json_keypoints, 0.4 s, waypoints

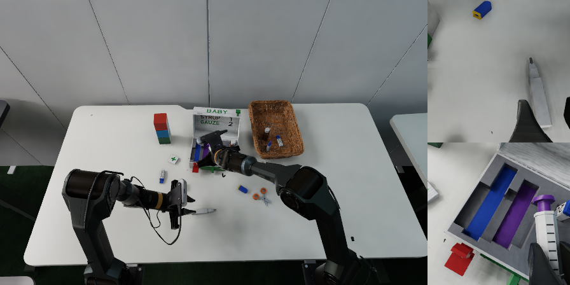R 431 19 84, 56 18 -81, 38 -92 6, 17. L 235 105 57, 8 -75 -66, -100 -4 -8, 34. Camera -89 43 963, 55 -2 -84, -2 -100 1
{"right": {"points": [363.1, -2.5, 180.7, 423.7, 35.8, 82.7, 437.4, 2.0, 84.8]}, "left": {"points": [225.5, 195.0, 136.3, 207.9, 104.4, 54.9, 261.9, 106.3, 59.2]}}

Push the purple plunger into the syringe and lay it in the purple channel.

{"right": {"points": [383.4, 33.8, 185.0, 451.9, 49.0, 87.1, 454.0, 28.6, 87.6]}, "left": {"points": [218.9, 200.9, 131.7, 200.1, 109.3, 51.6, 255.0, 114.6, 51.6]}}
